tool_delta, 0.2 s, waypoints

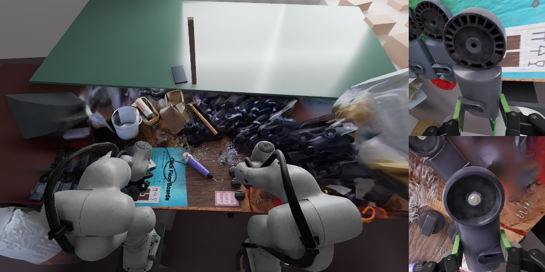R 255 1143 479, 0 100 1, 61 0 -79, 57. L -387 1154 407, -32 89 -32, 95 29 -12, 56. Camera 1260, 0 83 55, 100 1 0

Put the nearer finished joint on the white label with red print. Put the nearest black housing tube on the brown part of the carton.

R444468500500500524459 L500532481500499499460
